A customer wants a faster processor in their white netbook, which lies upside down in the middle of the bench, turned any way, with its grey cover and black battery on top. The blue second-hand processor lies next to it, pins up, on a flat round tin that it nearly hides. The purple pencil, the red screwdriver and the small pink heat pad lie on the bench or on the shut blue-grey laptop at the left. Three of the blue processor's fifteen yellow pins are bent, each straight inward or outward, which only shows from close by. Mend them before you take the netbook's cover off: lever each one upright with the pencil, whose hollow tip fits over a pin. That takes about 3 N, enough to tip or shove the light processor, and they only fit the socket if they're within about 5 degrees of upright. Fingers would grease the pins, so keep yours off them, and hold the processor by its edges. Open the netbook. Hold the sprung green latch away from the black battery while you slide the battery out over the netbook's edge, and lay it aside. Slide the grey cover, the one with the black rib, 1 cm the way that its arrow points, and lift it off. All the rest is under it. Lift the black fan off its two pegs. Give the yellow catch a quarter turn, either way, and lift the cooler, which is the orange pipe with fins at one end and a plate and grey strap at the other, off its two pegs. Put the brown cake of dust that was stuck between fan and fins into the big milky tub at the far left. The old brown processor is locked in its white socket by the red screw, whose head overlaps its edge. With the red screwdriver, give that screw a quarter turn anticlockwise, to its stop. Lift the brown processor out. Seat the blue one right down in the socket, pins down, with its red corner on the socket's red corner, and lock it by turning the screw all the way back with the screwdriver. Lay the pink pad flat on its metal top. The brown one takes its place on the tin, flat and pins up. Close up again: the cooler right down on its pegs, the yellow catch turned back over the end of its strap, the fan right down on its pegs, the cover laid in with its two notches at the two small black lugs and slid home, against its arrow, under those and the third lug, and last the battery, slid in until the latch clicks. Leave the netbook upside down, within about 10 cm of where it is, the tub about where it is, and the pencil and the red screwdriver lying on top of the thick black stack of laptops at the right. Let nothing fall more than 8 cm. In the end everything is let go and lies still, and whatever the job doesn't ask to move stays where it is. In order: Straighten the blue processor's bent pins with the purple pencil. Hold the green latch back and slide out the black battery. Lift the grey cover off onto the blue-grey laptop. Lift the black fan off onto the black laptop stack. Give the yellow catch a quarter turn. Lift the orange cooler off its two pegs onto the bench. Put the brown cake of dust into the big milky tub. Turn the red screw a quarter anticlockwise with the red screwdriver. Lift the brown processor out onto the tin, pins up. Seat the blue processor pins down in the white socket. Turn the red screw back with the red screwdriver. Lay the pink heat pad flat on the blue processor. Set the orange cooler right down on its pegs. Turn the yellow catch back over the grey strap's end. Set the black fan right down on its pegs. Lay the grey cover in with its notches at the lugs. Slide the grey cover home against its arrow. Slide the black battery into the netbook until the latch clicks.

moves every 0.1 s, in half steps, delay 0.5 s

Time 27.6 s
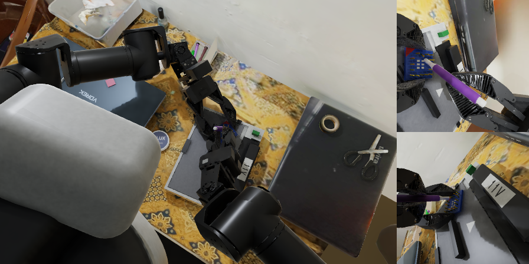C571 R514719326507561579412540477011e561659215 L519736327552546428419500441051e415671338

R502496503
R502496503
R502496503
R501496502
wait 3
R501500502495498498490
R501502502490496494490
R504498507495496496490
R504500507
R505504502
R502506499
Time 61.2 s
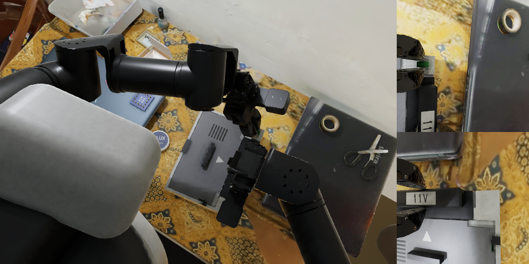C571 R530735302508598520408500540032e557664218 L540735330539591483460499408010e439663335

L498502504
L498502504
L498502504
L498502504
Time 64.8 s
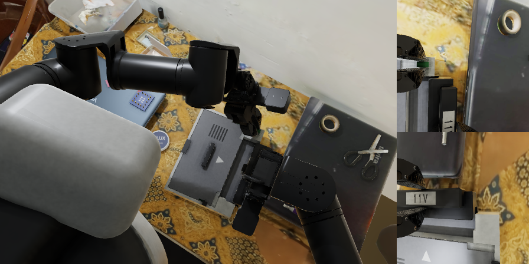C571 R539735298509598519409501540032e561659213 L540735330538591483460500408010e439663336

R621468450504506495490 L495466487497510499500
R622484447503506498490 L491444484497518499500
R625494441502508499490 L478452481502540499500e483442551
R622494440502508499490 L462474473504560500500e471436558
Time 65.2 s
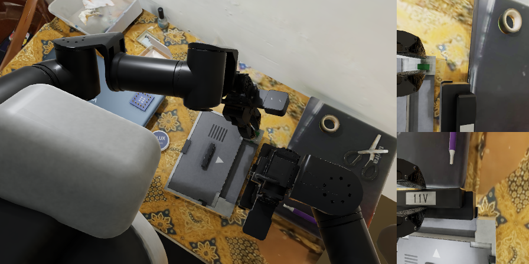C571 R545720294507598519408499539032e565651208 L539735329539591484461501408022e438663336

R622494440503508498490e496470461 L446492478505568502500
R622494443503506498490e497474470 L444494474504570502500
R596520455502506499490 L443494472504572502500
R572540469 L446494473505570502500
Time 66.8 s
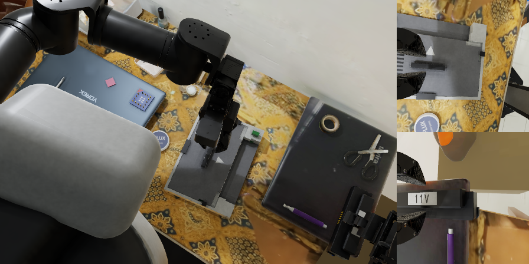C571 R597726267511597520412501547045e566635189 L507727314487594469407500537024e433643350

R497498506 L500496491
R497498506 L500496491
R498500505 L500494491
L500494491
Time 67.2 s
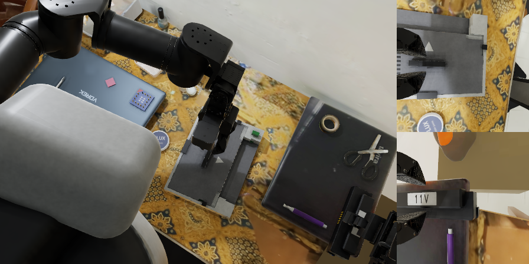C571 R597726267511597520412501547045e566635189 L506730314486594469408500539024e434645349

L500496491
L500496491
L500496491
L500496491
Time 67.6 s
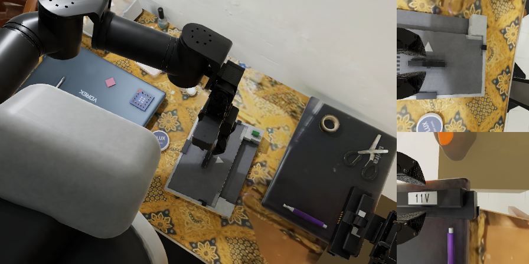C571 R597726267511597521412500547045e566635189 L506730314486594469408500539024e434645349

L500496491
L499496494
L499496494
L500498496
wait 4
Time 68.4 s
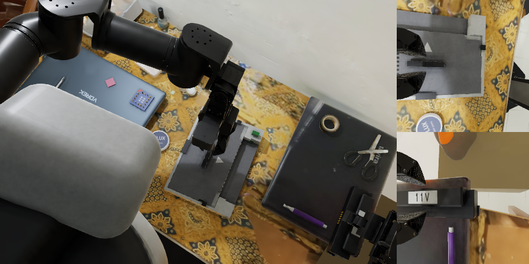C571 R597726267511597521412500547045e566635189 L506730313486594468408500540024e434645349

L499512498
L499526498
L498532501
L498532501
L498520501503500501491
L498510501503500501491
L503502498500500500493
L509502495
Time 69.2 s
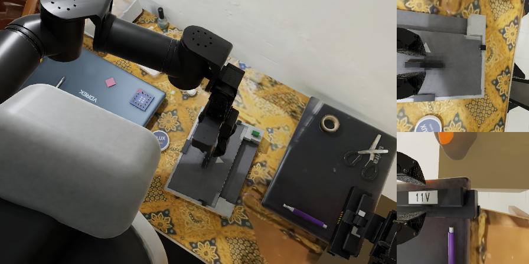C571 R597726267511597521412500547045e566635189 L506733312486594468408500540024e434646348

L511502496
L511502496
L511500496
L511500496
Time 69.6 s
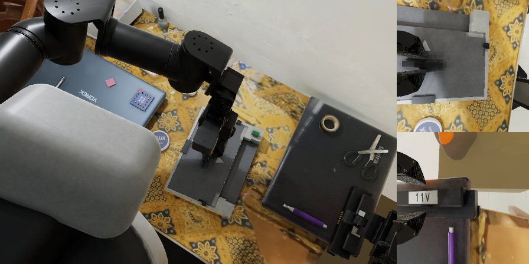C571 R597726267511597521412500547045e566635189 L506735312486594469408500540016e436648347

L505500497500500500493
L500500500500500500493e495510498
L497500502500500500486e493510499
L498500501499500498489
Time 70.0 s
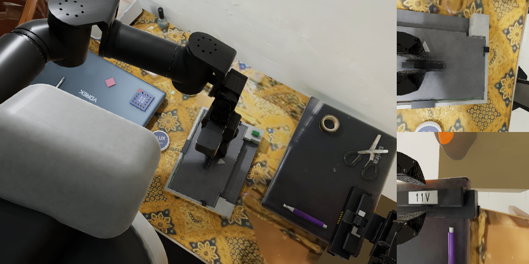C571 R597726267511597521412500547045e566635189 L508735312486594469408500540016e437648346

L498500501501500497490
L500500500502500499490
hold
hold
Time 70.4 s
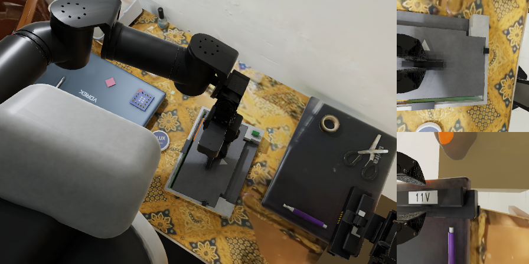C571 R597726267511597521412500547045e566635189 L508735311485594469408499540011e437649346

hold
hold
R497472502 L501486502
R493444504 L501470502
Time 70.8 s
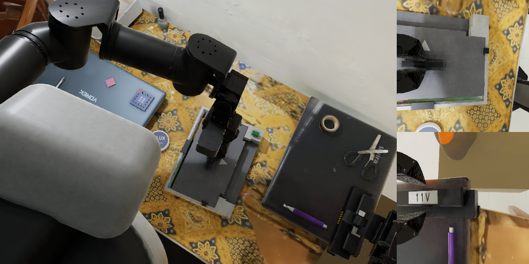C571 R597726267511597521412500547045e566635189 L508735311486594469408499540011e437649346

R458446535498518505500 L476446507499492498490
R419466564495536512500 L451432514499484498490
R382490580493550520507 L408456529500460500490
R373500581490558524507 L382480535499438498490
R368506579493552525511 L360496533498430501490e300510508
R376504577494552522508 L360498529500430500490e304504482
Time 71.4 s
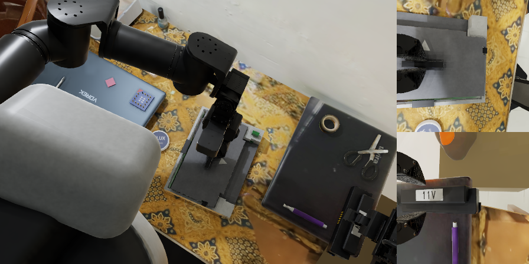C571 R592717272511597519416499555045e567637192 L505729312487594469407499536011e428647350

R373504576492552523510 L365498526499428498490
R371504577492552523507 L363496529500428500490
R371502580494552522510 L362496532500430500490
R373502581494554522507 L362496532500430500490
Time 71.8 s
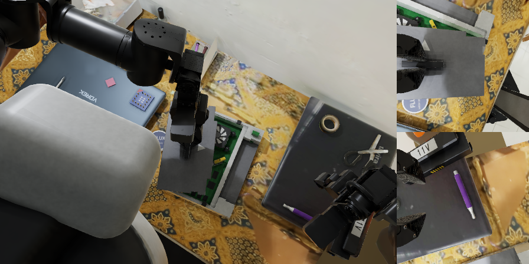C571 R572716287504599512443492582053e566645200 L485725318499594467400499500011e403644353

R373502581495554524510e460546596 L361500535499428503490
R373500581495552524508e459530602 L358500537500428504490
R382506580494550517508 L389528531502452503490
R383518578494550517505 L420556520502476503490
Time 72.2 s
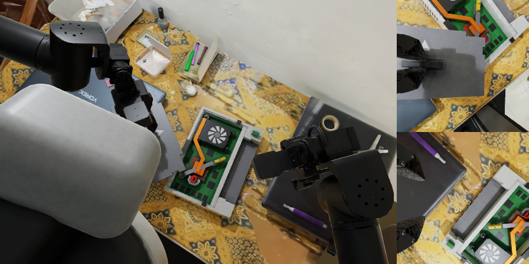C571 R545716306492599508489491599065e559660217 L455725325520594472417500444011e365634343

R417562552495528512500 L456558504499488503490
R449598527497508506500e467520519 L478544501e508506509
R479594500495504503500e490508499 L496520498498500501514
R492566493 L498506501498500501514
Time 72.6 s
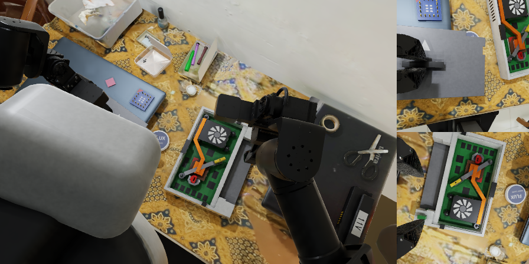C571 R524717321481598510527496596074e551669232 L434726331529594482445501416011e348621333

R498532497 L499500503500500500512
R494514494 L499500503500500500505
R495502498
R496502498
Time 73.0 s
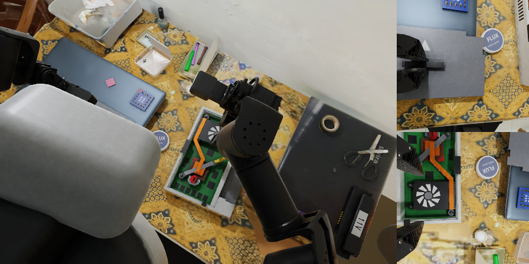C571 R512732329477597511540499592076e542674242 L429735331528594482449499414015e346619331

R498502497
R498502497
R498502497
R498502497
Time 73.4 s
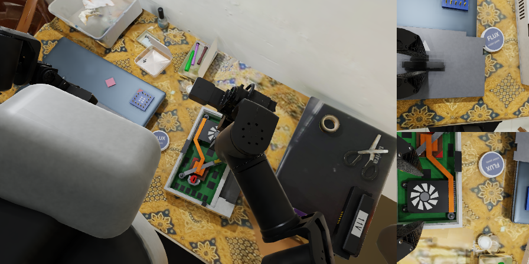C571 R512735329477597511540499592076e541674242 L429735331528594482449499414023e347619331

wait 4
R499516498
R499530498501500502500
R499536498
R502530499
R501516502500500500473e505496502
R501506502500500500473e509492504
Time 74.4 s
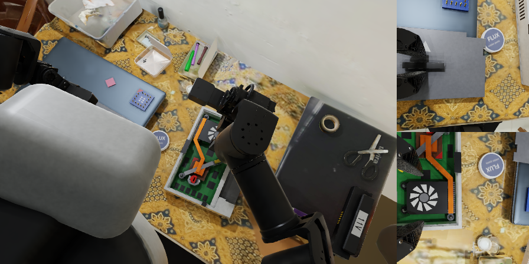C571 R511736328477597511540499592076e541675241 L429735332528594482449499414023e347619331

R506498503500500500479
R504500500500502500487
R505500502499502498487
R505500502499500498487
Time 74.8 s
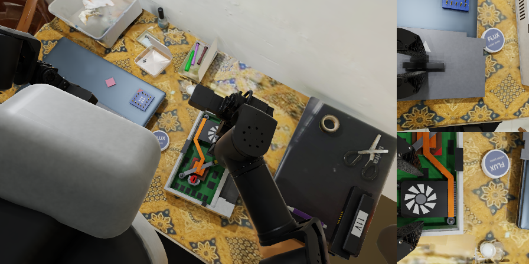C571 R511742328476596510539500592068e540676240 L429735332528594482449499414023e346619331

hold
hold
hold
hold
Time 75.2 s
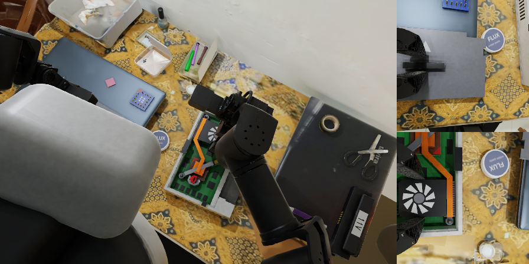C571 R511742328476596511540500592064e541675240 L429735332528594482449499414023e346619331

hold
R503476501
R503454501
R513430502 L503472498
R522418502 L510444497
R569436493504502500490 L566450486502486499500
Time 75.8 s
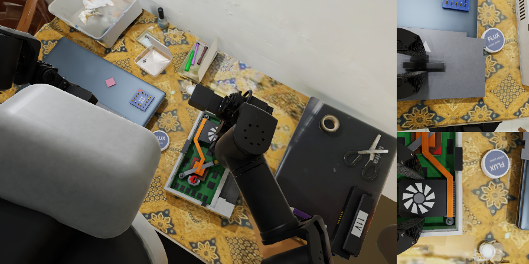C571 R511742328476597510539500592064e541675241 L429735332528594482449499414023e346619331

R608462485504504500490e561458458 L615472476503472501500
R633486475502508499490e560456448 L651484458502470499500
R634490477502506499490 L658488463503466501500
R633496475502508499490 L662494466502462503500e686656560
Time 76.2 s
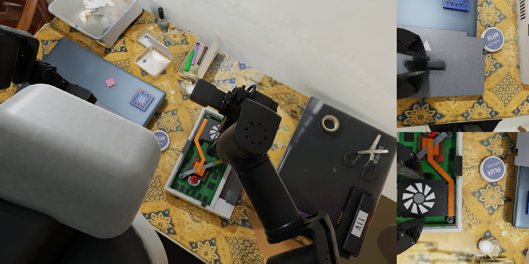C571 R515729326476597509539501592064e547670239 L430730331527595483452498412023e350622334

R636498476502508499490 L675492461501456506500e704636543
R633498475500506500490 L688494447499452507500e717614527
R635498474500508500490 L698492443499448510500e725590513
R614506482502508499490 L701496441499444514500e728568497
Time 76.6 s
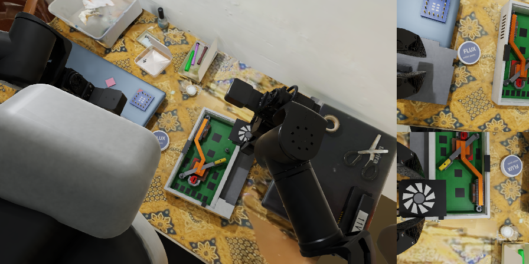C571 R540726321476597511542500591064e556663232 L452728326528596491475498403023e366638343

R592518485502506499490 L692500442500444516500e721546481
R544526493 L666504448501454513500e687520470
R514528501 L636506455502464508500
R496516505501500502514 L578522479503478505500
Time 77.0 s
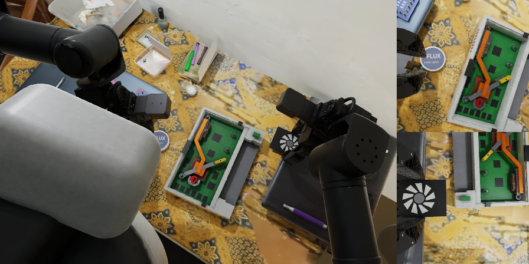C571 R564727316476597511545501590064e560659226 L476728321529596497497498400023e391652348

R494506501501500502514 L534536483499492503500
R497500502500500500511 L505528497e514488504
R497500502500500500505 L499510494e508482509
R495500503
